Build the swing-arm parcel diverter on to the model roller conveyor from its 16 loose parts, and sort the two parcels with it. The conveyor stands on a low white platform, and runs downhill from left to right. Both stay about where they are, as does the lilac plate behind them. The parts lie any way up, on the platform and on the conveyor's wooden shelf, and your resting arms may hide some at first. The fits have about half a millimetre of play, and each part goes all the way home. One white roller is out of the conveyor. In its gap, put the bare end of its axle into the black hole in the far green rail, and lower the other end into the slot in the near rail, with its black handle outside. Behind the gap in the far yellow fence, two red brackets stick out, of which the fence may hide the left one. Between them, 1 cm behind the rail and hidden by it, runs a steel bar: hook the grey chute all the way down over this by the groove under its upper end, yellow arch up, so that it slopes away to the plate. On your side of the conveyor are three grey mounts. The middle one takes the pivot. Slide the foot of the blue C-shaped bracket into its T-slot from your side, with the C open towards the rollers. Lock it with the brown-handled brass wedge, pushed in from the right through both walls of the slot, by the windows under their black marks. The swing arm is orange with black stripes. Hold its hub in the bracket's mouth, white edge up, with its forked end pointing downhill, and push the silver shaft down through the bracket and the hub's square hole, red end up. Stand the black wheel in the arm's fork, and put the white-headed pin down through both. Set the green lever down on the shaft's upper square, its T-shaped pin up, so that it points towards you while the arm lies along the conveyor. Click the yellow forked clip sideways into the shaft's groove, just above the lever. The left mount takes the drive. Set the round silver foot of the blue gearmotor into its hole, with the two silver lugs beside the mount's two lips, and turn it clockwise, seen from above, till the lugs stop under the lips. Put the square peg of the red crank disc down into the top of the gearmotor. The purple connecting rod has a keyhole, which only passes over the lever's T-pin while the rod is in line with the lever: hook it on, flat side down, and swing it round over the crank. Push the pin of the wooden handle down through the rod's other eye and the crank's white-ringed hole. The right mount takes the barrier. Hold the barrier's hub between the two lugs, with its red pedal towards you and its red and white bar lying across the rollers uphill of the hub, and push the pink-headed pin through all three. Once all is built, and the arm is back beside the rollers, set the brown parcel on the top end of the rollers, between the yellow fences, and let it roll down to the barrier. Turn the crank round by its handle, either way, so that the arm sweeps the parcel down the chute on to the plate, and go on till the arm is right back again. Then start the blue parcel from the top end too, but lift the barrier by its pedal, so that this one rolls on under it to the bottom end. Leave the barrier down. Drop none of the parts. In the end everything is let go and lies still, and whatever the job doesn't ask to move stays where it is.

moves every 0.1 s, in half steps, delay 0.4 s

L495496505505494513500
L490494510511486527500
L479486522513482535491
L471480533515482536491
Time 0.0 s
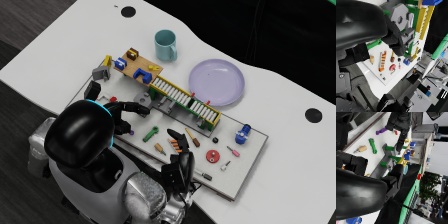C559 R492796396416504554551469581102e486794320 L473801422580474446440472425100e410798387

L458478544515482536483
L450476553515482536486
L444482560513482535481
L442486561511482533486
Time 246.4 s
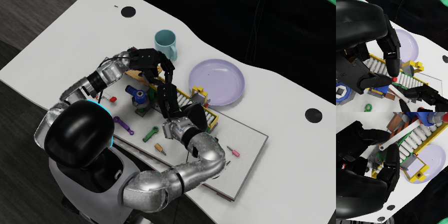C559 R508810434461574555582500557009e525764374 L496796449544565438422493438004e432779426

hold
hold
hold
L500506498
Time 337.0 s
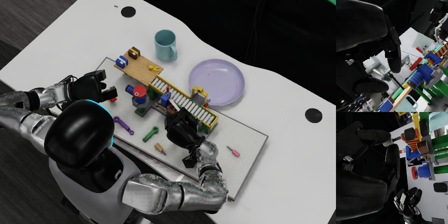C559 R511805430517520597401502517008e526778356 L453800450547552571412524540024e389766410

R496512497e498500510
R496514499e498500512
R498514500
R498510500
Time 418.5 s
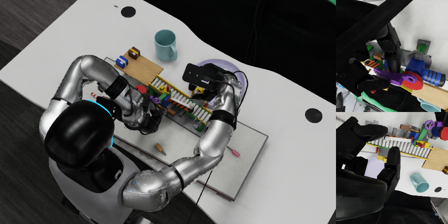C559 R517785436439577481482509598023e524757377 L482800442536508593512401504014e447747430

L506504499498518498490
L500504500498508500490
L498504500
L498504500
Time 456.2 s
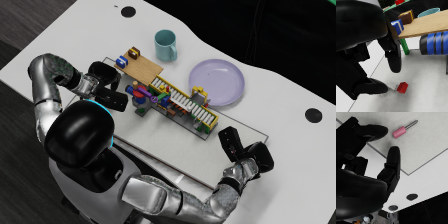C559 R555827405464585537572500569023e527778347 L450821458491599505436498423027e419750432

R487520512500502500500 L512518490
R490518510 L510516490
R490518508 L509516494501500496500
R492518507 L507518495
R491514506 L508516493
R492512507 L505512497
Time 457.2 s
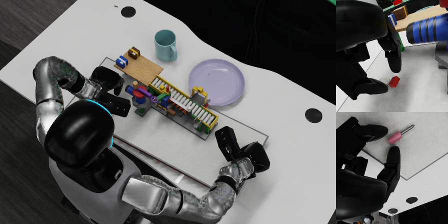C559 R553831408465586538573500568023e526781349 L452825457492599506435500424027e421754433

R495506503500498500478 L500512498500500500493
R493504503500498500480 L500508498500500500493
R493504503500498502490 L500504500500500500474
R493502503502498502494 L498504500498500500475
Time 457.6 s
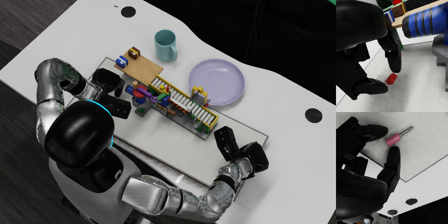C559 R553832408465586538574501568022e525781350 L452828456492599507435500424027e422756433

R494502501500498502494 L498504498498500498487
R496502501500500502494 L499504496498500500487
R496502499 L499502496498500500487
L499502496
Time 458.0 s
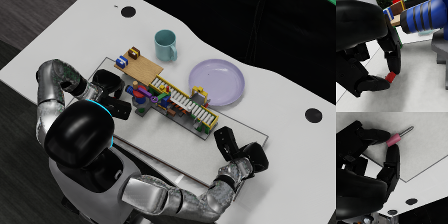C559 R553833408465586538573500568010e525781350 L453829457492599507435500424017e422757433

L499504496
L498502498
L498502498
L498502498
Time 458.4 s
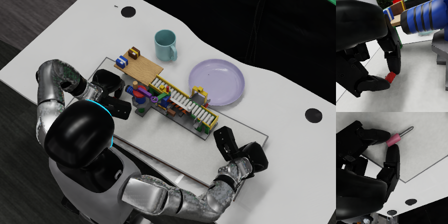C559 R553833409465586537573500568010e525781350 L453829457493600507435501424017e422757433

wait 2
R500494500 L498494498
R500484500 L498484498
R500466500 L500466500
R504450501 L503450505
R499438504513494495494 L504438501
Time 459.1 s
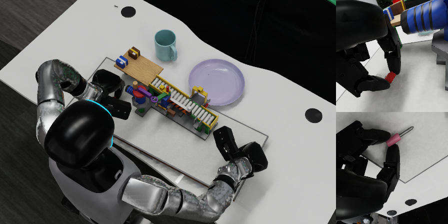C559 R552833409465586537573501568010e525781350 L453829456493600506435500424017e422756433

R494432507522490490494 L503432495
R487428516533484487494 L507414487502504500490
R479422524538482485494 L510400480502508500490
R470430528540482484494 L515406477502522502490
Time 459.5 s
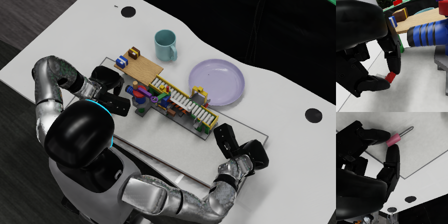C559 R552827408465586537573501569010e527779347 L453823456493600506435500424017e420751432

R467438530540482484494 L518420475502532502490
R477456524529488488494 L516448483504530503490e468480479
R471472529530488486494 L523450480504534501490e469488481
R460486536534486485494 L535436481508540500490
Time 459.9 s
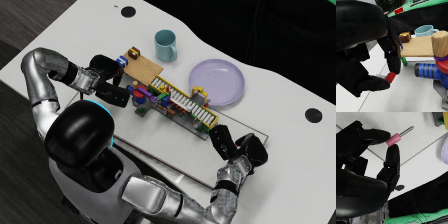C559 R548816409466581548565483574010e527777341 L454804454494600507432501427017e415740429

R467492530525488489494 L533444489509532498490
R470508524519490490494 L535454481508532500490
R470522524517494489494 L541452478506536501490
R475516521514494493494 L557442473509544498490
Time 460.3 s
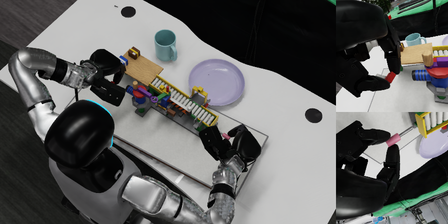C559 R541812415467573560557465574010e526779339 L457794451494599509419501441017e409734425

R492506509507498495494 L563448470509546498490
R504496503 L572456470509546498490
R501494504 L578462469511546498490
R501494504 L582470470509544496490e543498517
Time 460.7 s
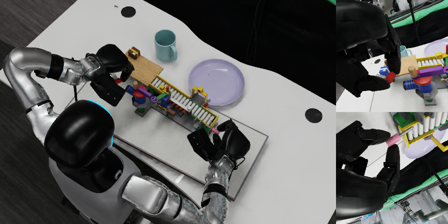C559 R535815419466568565552456573010e524783341 L463786447496599512409501459017e409731423

R501494504 L584476471509544494490e549502519
R502494502 L563478483508530491490
R502496502 L563482485510528492490
L569494482508530493490
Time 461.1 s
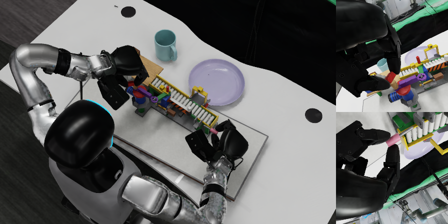C559 R535816419467568565551455573010e523783342 L474782440497599515401499487017e414729425

L565496483508528493490
L564496485506526493490
L571502482506530493490
L567502483506528493490
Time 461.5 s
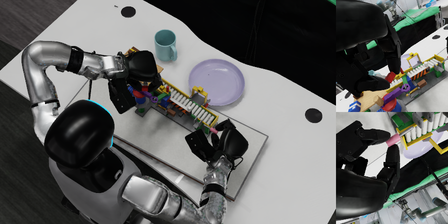C559 R535815419467567566551454573010e523784342 L485783435500598517400499507017e423730427

L568506488506528491490
L572512487506530491490
L564510485506526491490
L564510489506526489490e547536500
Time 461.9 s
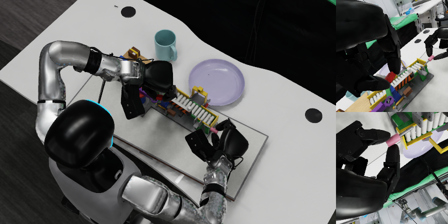C559 R536815419467567566551454573010e523784342 L494786431503598518403498525016e433732429

L568518488506532491490e554546495
L559512490504528491490
L551508499504516491490
L546510497502508490490
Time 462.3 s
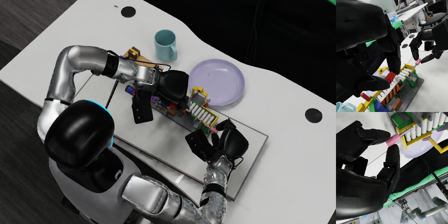C559 R536815419467567566551454572010e523784342 L504792428506598520409497541016e443738429

L544514493502508492490
L537506500502504492490
L528504502502502492490
L522504503500500492490
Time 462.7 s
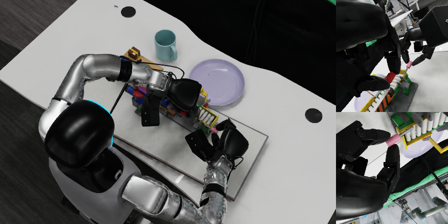C559 R536815419467567566551454572010e523784342 L511798426509597520416497554016e450744428

L518504502500498492490
L518502502499498494490
L518500502501498494490
L518500504501498494490
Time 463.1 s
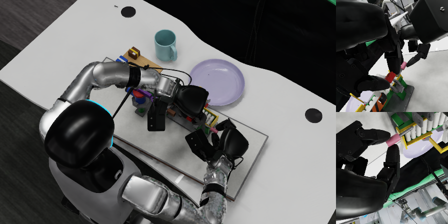C559 R536815419467567566551454572010e523784342 L515803424511597520418497557016e455750425

L516502503499498494490
L514498503499498494490
L512490502499498494490
L512486502499498494490
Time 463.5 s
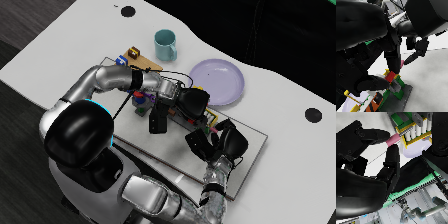C559 R536815419467567566551454572010e523784342 L516806424511597521418497557016e457752425

L512486502499498494490
L512486502499498494490
L512486501499500494490
L510488500
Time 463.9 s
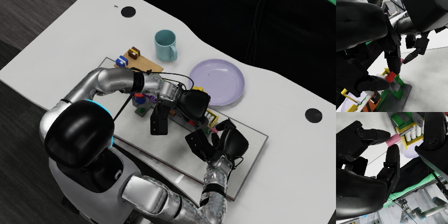C559 R536815419467567566551454572010e523784342 L517807424511597521418497557016e457754424

L508490500
L504492499
L504494499
hold
hold
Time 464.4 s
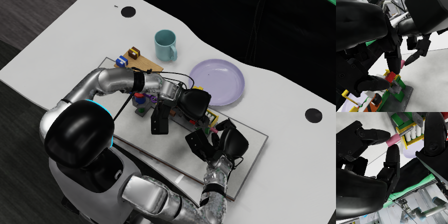C559 R536815419467567566551454572010e523784342 L517806425513597520418499557016e458753424

hold
hold
L498502500
L496502497502502500490
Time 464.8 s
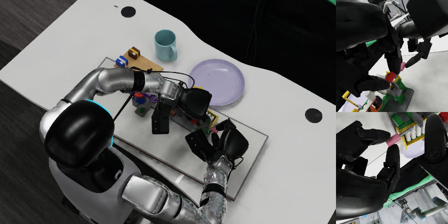C559 R536815419467567566551454572010e523784342 L518806424513597520418499557016e458753424

L496500497
L496502501
L495506503
L497512504
L497516504
L495518505
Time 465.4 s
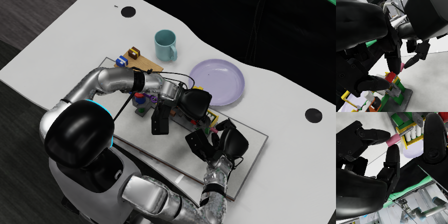C559 R536815419467567566551454572010e523784342 L518805424514597520418500557016e458753424

L495514503
L495510503
L496508501
L496508501
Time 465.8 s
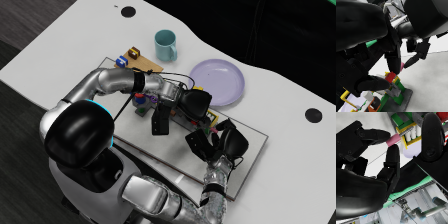C559 R536815419467567566551454572010e523784342 L518806424514597520418500557016e458753424

L494508501
L494508501
L496506501
L498504502
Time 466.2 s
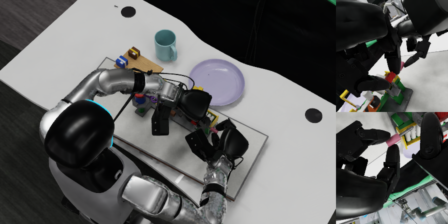C559 R536815419467567566551454572010e523784342 L518807424514597520418500557016e458754424

hold
hold
hold
hold
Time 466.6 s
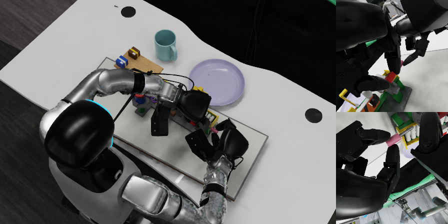C559 R536815419467567566551454572010e523784342 L518808424513597521418499557016e458754424

L500502500
L500504502
L500506502
L500506500
L500508498
L502510498
L502510500
L500510500
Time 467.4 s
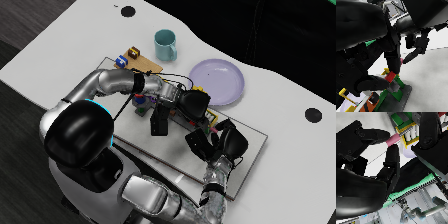C559 R536815419467567566551454572010e523784342 L517808424513597521418499557016e458755424

L500508500
L500510500
L502506500
hold
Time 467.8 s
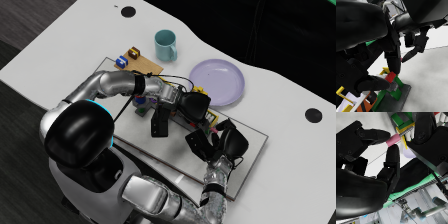C559 R536815419467567566551454572010e523784342 L517810424513597521418499557016e458756423

hold
hold
hold
hold
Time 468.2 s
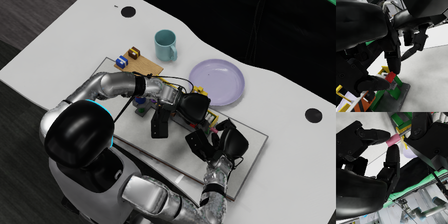C559 R536815419467567566551454572010e523784342 L518811424514597521418499557016e458757423

hold
R498500502
R493500505
R491500506
R489500506
R489502504
R491502504
R491502504
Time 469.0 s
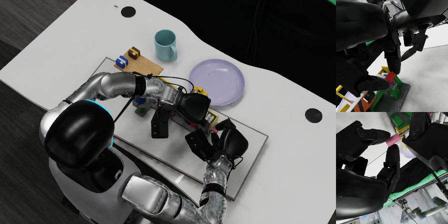C559 R535815420467567567552454572010e523784342 L518811424513597521418499557016e459757423

R491502502
R491502502
R491502504
R493502503
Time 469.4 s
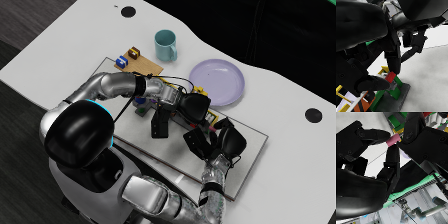C559 R534815421467567567552454572010e523784343 L518811424513597521418499557016e459757423

R493500503
R493500503
R493500503
R493500503
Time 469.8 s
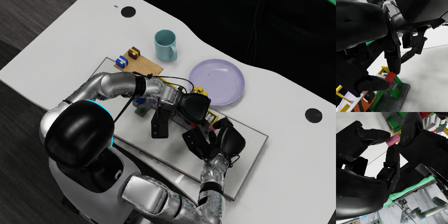C559 R534815421467567566552454572010e523784343 L518811424513597521418499557016e459757423

R493500503
R493498503
R496498501
R496498501
R496498501
R496498501
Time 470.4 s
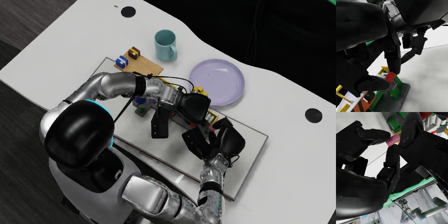C559 R533815421468568566552454572010e523784343 L518811424513597521418499557016e459757423

R496498501
hold
hold
R504500499
R504500499
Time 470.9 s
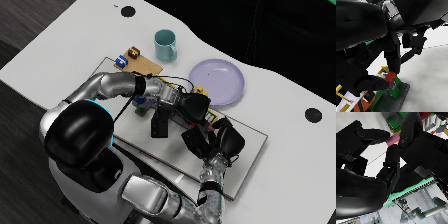C559 R533815421467567566551454573010e523784343 L518811424513597521418499557016e459757423

R502500500
R499500504
R497500504
R497500504 L500498500
R497500504 L500500502
R497500504 L502502502
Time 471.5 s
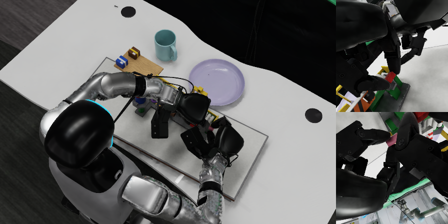C559 R532815421467567566551454573010e523784343 L518811424513597521418499557016e459757423

R497500504 L500502502
R497500504 L500500500
R495500505
R495500505 L500500502
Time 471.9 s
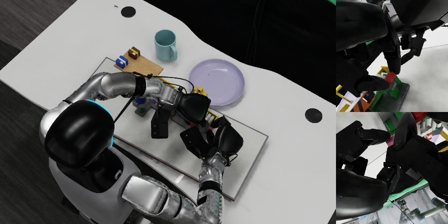C559 R532815422467568566551454573010e523785344 L517811424513597521418499558016e459757423

R492500507
R491500506
R491500506
R491500506
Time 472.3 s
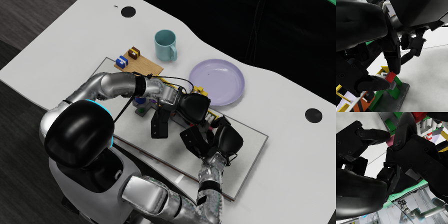C559 R532815422467568566551454573010e523785344 L517811424513597521418499558016e458757423

R491500504
R491498504
R491498504
R491498504
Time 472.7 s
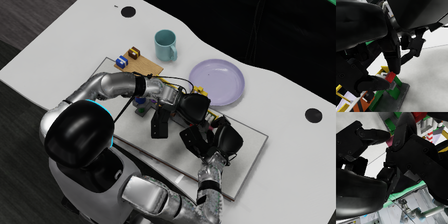C559 R532815422468568566552454572010e522785344 L517811424513597520418499558016e458757423

R491498504
R491500504
R493498503
R493498503
R493498503
R493498503
R493498503
R493498503
R491498502
R491498502
R494498501
R496498501 L502500500
R496498501 L502500502
R496500501 L504500503
R494498501 L504500503
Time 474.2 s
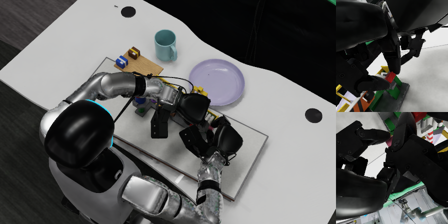C559 R532815422469568566552454572010e522785344 L517811424513597520418499558016e458757423

R494498501 L503500505
R493498503 L504500503
R493500503
R491500502
